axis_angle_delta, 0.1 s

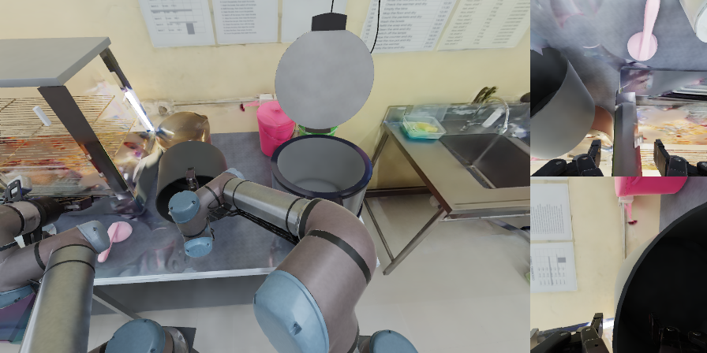R 511 286 286, 95 31 -6, -7 1 -100, 54. L 337 578 350, 77 8 -63, -11 99 0, 61. Camera -85 -9 916, 69 3 -72, 4 -100 0

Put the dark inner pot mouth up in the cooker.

right position: -1.8 -0.6 0.4; rotation: 0.84 -0.55 0.04 0.2; gripper: 5.5
left position: 0.0 0.0 0.0; rotation: 0.58 -0.58 -0.58 0.1; gripper: 6.0
